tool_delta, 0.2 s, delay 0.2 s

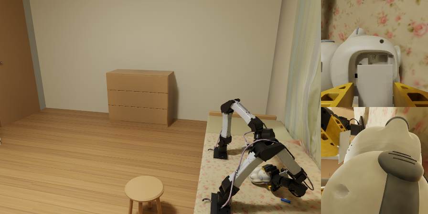R 637 814 1207, -28 33 90, 30 92 -25, 88. L 615 776 1319, -23 81 -54, -24 49 84, 40. Camera 900, 0 30 95, 100 0 0

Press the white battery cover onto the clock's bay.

R497500498497498499493 L502502507502502502494
